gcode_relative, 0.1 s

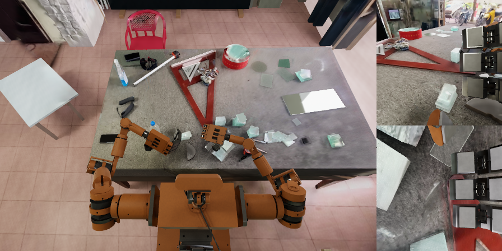R 496 -134 30, 7 -32 -94, -96 -29 3, 26, tips -134 -57 127, -124 -87 124, -102 -114 123, -80 -139 110. L 473 175 162, 85 -15 -51, 5 -93 36, 44, tips -133 60 129, -139 111 126, -114 137 127, -89 161 115. Camera -110 28 1374, 49 1 -87, 0 -100 -1

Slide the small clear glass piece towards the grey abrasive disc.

T1 G91 G1 X0.3 Y0.3 Z-1.2 A0.0 B0.0 C0.0 S24.9
T2 G91 G1 X0.0 Y0.0 Z0.0 A0.0 B0.0 C0.0 S42.9
